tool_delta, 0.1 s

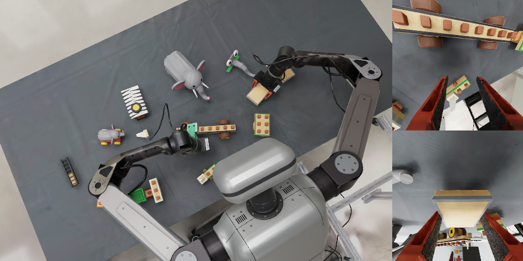R 270 1234 429, -22 94 -25, 74 0 -67, 63. L 14 1171 172, 29 95 7, 95 -30 11, 50. Camera 1281, 0 98 21, 100 0 0

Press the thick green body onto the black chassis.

R500500500500500500488 L488503501502502515501
